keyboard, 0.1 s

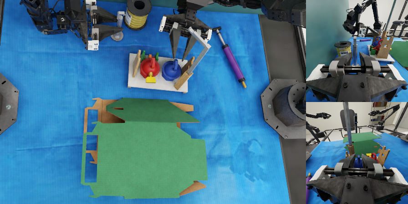R 246 771 401, -20 16 -97, -98 5 20, 18. L 65 819 504, 99 -2 11, 11 0 -99, 20. Camera 892, 20 93 30, 98 -21 0

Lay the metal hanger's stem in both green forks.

R> r3 w4 e4 L> x20
